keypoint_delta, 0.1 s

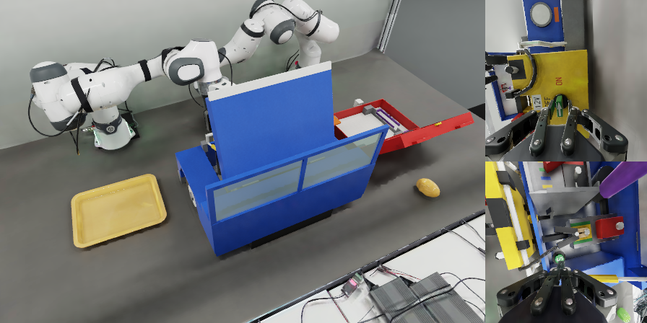R -90 830 950, 11 97 -23, 25 -25 -93, 0. L -30 991 1145, 42 1 -91, 4 100 3, 32. Camera 1077, 0 71 70, 100 0 0

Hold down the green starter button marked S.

R500500500 L502499501500493499500502501
